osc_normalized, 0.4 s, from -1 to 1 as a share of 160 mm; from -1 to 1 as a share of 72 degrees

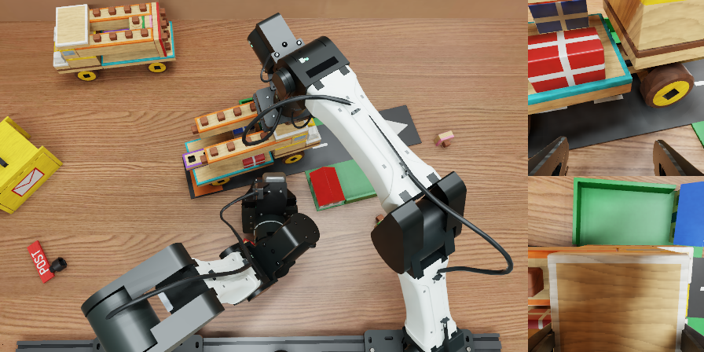R 417 -8 168, 24 7 -97, 29 -96 0, 63. L 307 22 65, 90 1 -43, 1 -100 0, 54. Camera 31 40 899, 34 -1 -94, -2 -100 0

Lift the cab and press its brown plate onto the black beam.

[0.004, 0.002, -0.002, 0.000, 0.000, 0.000, 0.54, 0.000, 0.000, 0.000, 0.000, 0.000, 0.000, -0.16]
